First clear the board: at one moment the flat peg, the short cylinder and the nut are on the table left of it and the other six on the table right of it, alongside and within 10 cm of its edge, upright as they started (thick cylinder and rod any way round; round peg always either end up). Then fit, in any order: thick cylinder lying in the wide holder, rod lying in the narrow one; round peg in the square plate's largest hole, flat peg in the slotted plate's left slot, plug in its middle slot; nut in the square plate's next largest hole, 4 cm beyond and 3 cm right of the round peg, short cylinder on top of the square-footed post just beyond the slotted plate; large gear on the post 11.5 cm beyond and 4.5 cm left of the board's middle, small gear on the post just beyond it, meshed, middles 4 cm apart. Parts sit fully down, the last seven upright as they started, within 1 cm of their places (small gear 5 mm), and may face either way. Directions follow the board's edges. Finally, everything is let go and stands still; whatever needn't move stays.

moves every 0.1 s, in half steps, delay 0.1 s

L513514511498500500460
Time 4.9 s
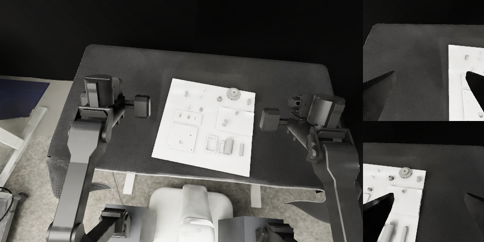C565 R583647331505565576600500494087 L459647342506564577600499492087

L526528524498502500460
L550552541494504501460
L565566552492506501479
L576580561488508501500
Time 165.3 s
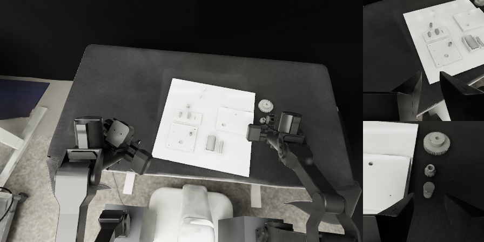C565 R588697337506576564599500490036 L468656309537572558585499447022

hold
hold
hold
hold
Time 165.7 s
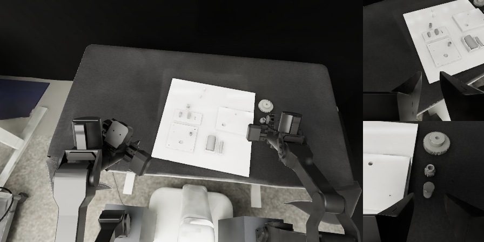C565 R588697337506576564599500490036 L468655309537572558585499447022

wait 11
R501516510
R502538518
R504542524
R504542524
R502532518
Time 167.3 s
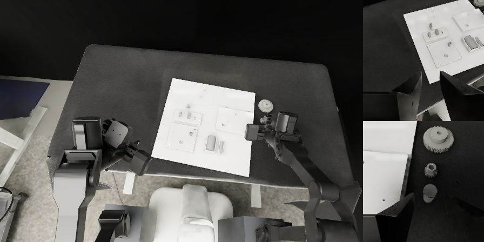C565 R588703340506577564599500490036 L468655309537572559585500447022

R503520510
R501506506500502500472
R498504502500500500472
R500498502502500500486
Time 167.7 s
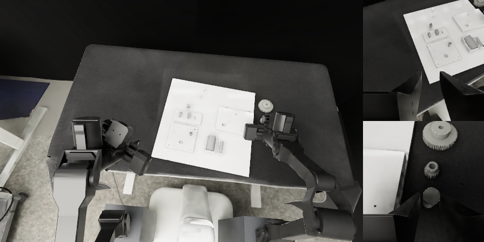C565 R589707342507577564599500489018 L468655309537572559585500447022

hold
hold
hold
R498478500500500500504
R496462496
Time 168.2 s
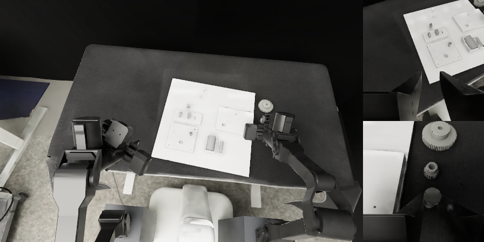C565 R589707342507576564599500489013 L468655309537572559585500447022

R486462497
R474476497
R482490498
R494494501
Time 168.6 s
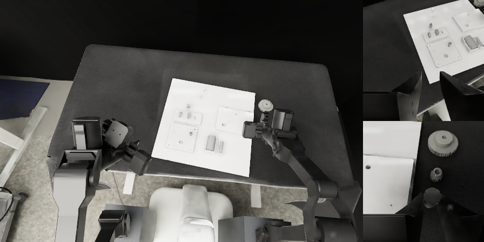C565 R585701342507577564599500490013 L468655309537572559585500447022

R502496502
hold
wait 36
R484486498500496500500
R465470495500492500500
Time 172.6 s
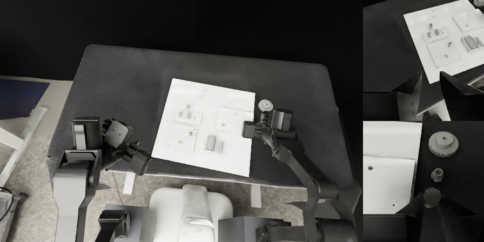C565 R585700342507577564599500489013 L468655309537572559585500447022

R435468488500486500500
R410476485500480500500
R384490481498470502500
R373496480500466502500
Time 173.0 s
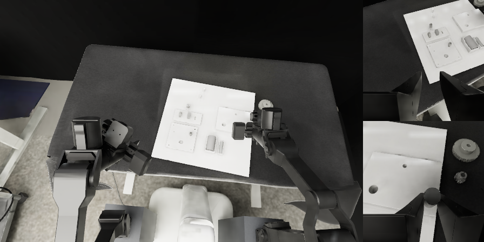C565 R571695340499576565600500502013 L468655309537572559585500447022

R369500479500462500500
R369500477500460500500
R369500477498458500500
R369500477498456500500
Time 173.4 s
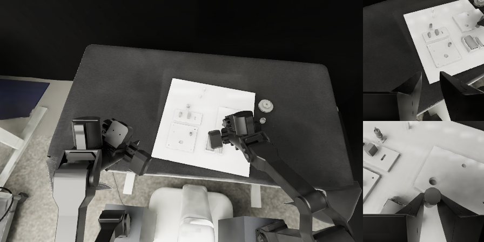C565 R545694335482576562596500527013 L468655309537572559585500447022

R367498479500458500500
R369500479500460500500
R379502480500468500500
R392506483500474500500
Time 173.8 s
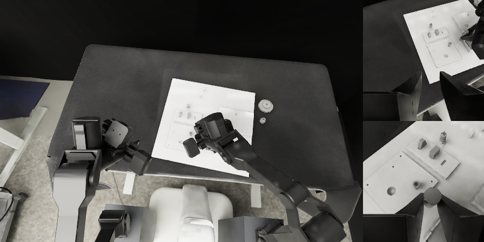C565 R519694331465577554584501554013 L468655309537572559585500447022

R418524486500480500500
R443538490500486500500
R472538497500492500500
R490532499
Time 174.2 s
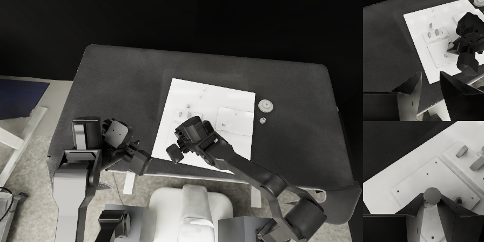C565 R504699329459577549577501564013 L468655309537572559585500447022

R498518500
R500506500
hold
hold
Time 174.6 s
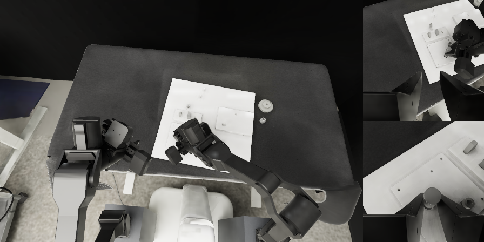C565 R503703329458577549576500565013 L468655309537572559585500447022

hold
R500502500
R500506498
R502506498
R502510498 L498502498
R500506498
R502508498
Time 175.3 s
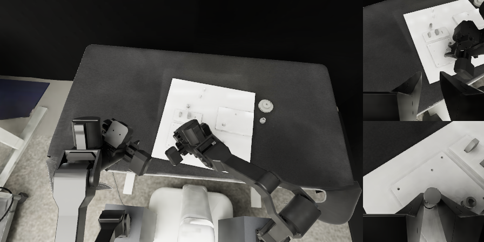C565 R503703329458576549576500565013 L468655309537572559585499447022

R500506498
R502504500
R502506500
R500504498
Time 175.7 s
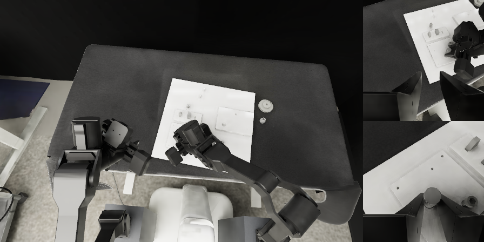C565 R504704329458577549576500565013 L468655309537572559585499447022

R502506498
R502506500
R500508502
R500512500
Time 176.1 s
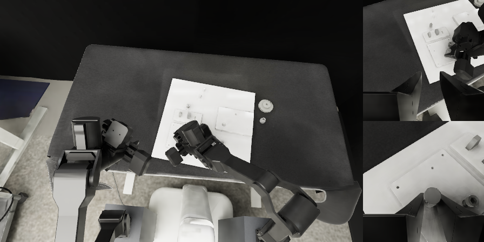C565 R504705329458576549576500565013 L468655309537572559585499447022

R498508498
R500504498
hold
hold
hold
R500504496
hold
hold
R502504500
hold
hold
R500504498
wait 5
R502502500498500500515
R502502500498500500515
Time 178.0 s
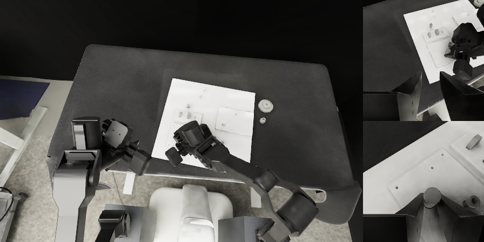C565 R503706329458576549576500565015 L468655309537572559585499447022

R500502500498500500510
hold
R500496502
R500496502
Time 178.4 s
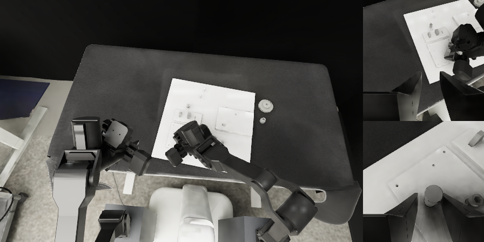C565 R503706328458577548576501565028 L468655309537572559585499447022

R500498502
R506482495
R511466491
R516448482
R522438478
R543454492502504500508
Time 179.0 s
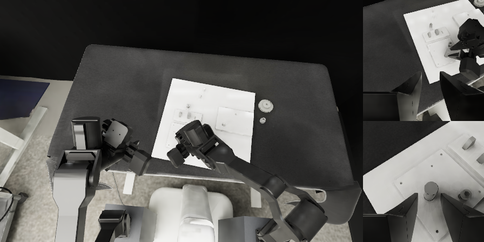C565 R506700326458577548576501565028 L468655309537572559585499447022

R563478508504508502508
R597498527506520501500
R616502535506528501500
R629506542508536501500
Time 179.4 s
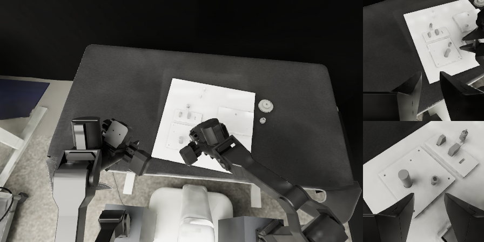C565 R520696328462576553582501558036 L468655309537572559585499447022

R631506539510540503500
R633506541510544503500
R633504541512546503500
R634506539510546503500
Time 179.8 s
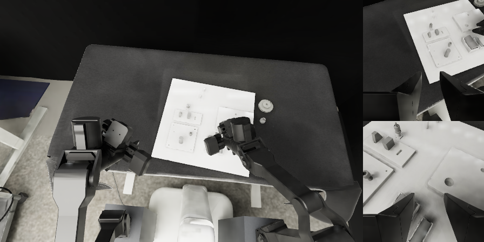C565 R546698335478572566594499533036 L468655309537572559585499447022

R635504541512546503500
R632504539510542503500
R631504539510538501500
R612504533506530501500
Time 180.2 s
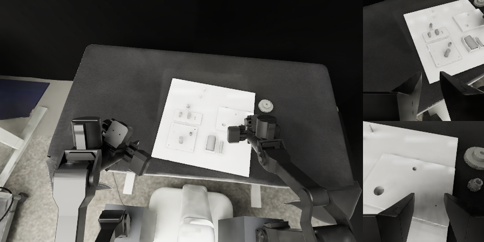C565 R573699343499567575600499503036 L468655309537572559585499447022

R595500529506522501500
R564498520504512502500
R546502514502508500500
R519500508
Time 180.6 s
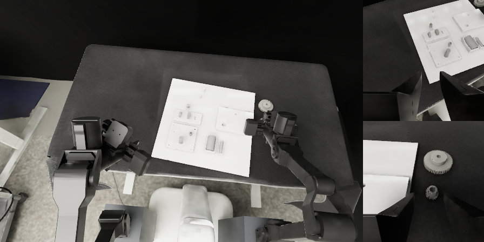C565 R589700348508565576599500489036 L468655309537572559585499447022

R507494505
R502496500
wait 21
R501512512
R500526522
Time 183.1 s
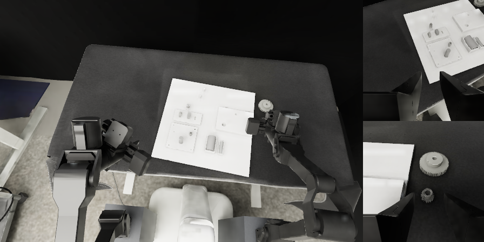C565 R591701349509564576599500488036 L468655309537572559585499447022

R503532526
R504530524
R504522518
R503516510
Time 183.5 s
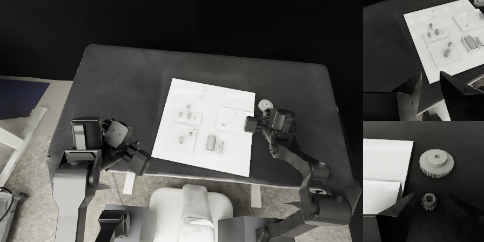C565 R591706353509564576599500488036 L468655309537572559585499447022

R501506506500498500473
R502502502500500500473
R502500502500500500486
hold
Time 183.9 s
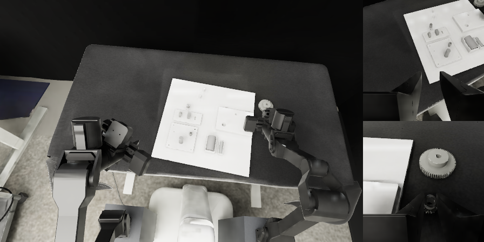C565 R591707354509564576599500488013 L468655309537572559585499447022

R498504498
hold
R496484498500500500505
R498462498
R489464507
R479476512
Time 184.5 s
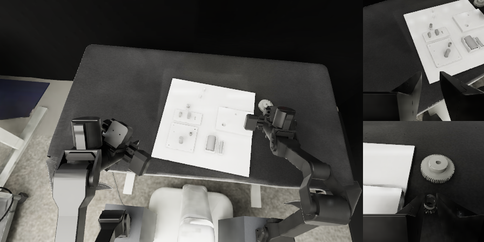C565 R591703355509564576599500489013 L468655309537572559585499447022

R485490508
R496498502
hold
hold
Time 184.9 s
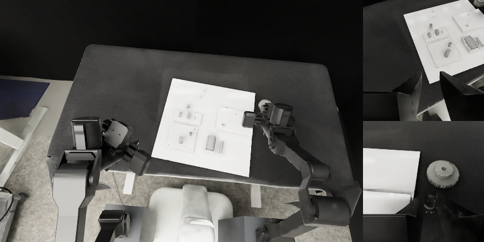C565 R588701356509564576599500489013 L468655309537572559585499447022

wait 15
R477498512500496500500
R460498526500496502500
R424494546500488500500
R405492556500482500500
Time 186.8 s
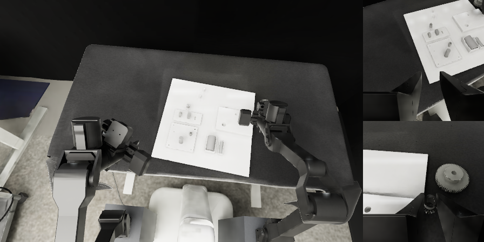C565 R583701360506564577600500491013 L468655309537572559585499447022

R390490563500476500500
R382488568500472500500
R382488570500470500500
R382492568500470500500
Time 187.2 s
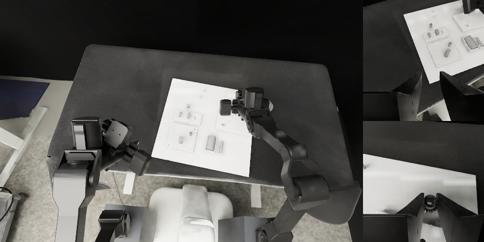C565 R561699373494564577600500508013 L468655309537572559585499447022

R384488570502472500500
R386490568500474500500
R405492556500480500500
R422498544500486500500
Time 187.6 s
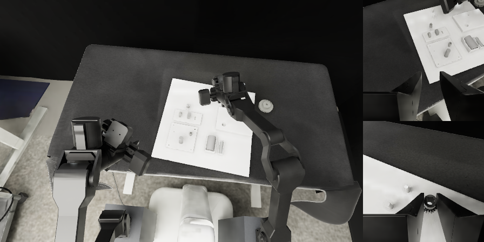C565 R538698386479564574596501526013 L468655309537572559585499447022

R452508527500494500500
R469512515
R488514505
R498502504
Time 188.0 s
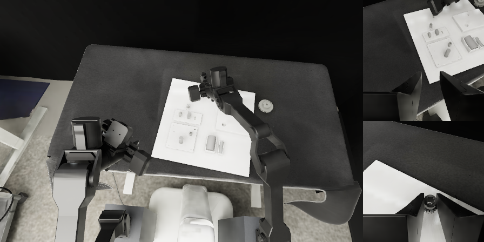C565 R529700391476564573595501531013 L468655309537572559585499447022

hold
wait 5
R498500500
R500504498
R504508500
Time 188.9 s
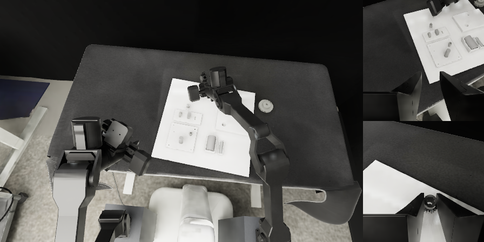C565 R529700391476564573595500531013 L468655309537572559585499447022

R504510500
hold
R498506498
R502504500
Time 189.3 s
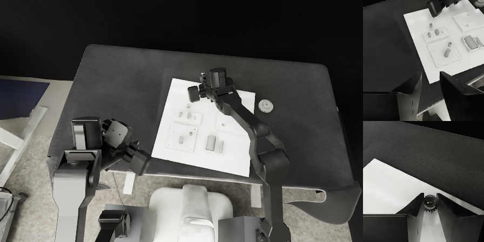C565 R529701391476564573595500531013 L468655309537572559585499447022

R504504500
R502502498
R496504498
R500504500
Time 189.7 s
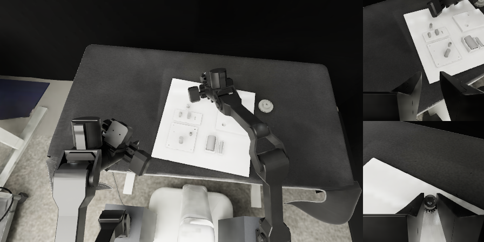C565 R530702391476564573595500530013 L468655309537572559585499447022

R502504500
R502508500
R496506500
R500508500
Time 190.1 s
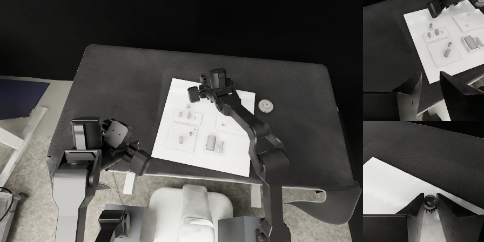C565 R530702391476564573595500530013 L468655309537572559585499447022

hold
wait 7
R500504500
R500510500
R500510500
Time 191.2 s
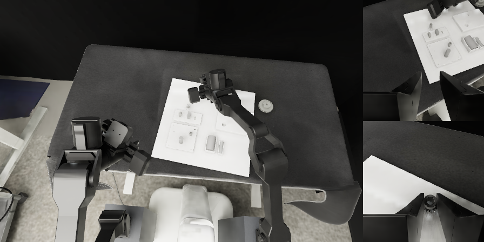C565 R530704391477564573595500530013 L468655309537572559585499447022

R498510500
R500506500500498500514
R500502500500498500511
R498500500500500500506
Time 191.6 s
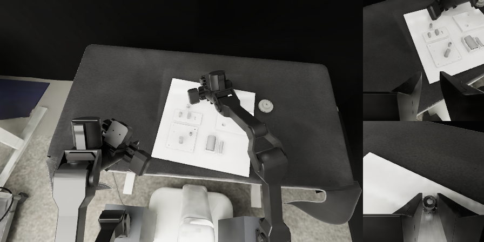C565 R530705391476564573595501531022 L468655309537572559585499447022

hold
hold
hold
hold
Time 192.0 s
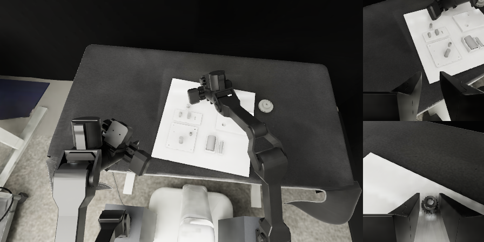C565 R529705391476564573595501531023 L468655309537572559585499447022

hold
R505484491
R506474481
R529476473500502500530
R553482471500504500530
R589492467498512500517
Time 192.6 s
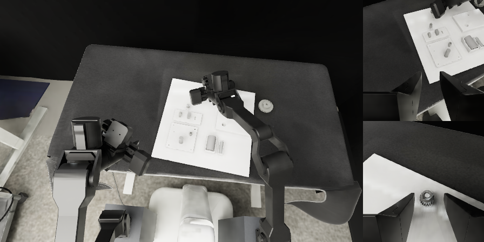C565 R533701387477564573596501530046 L468655309537572559585499447022

R611500465496518500500
R623502462494526501500
R625500460494528499500
R625504460494530499500
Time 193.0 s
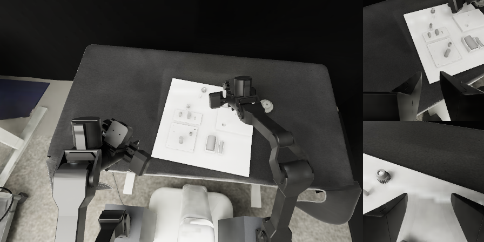C565 R555701380487566574599501516053 L468655309537572559585499447022

R627500459494532499500
R623502460494530501500
R623502460494526501500
R605500467496520500500
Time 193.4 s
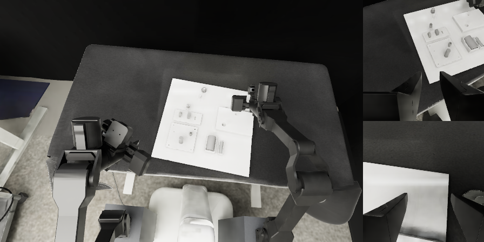C565 R580700372504569572600500495053 L468655309537572559585499447022

R588500471498514500500
R559498482498508500500
R537500486
R516498494
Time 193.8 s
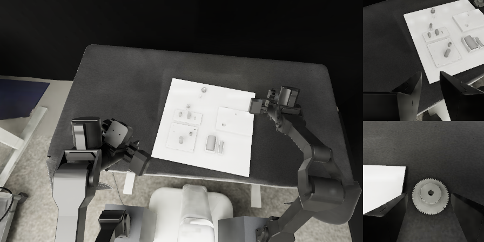C565 R597700367510571570599500485053 L468655309537572559585499447022

R504500498
hold
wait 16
R501514510500502500500
R500526520
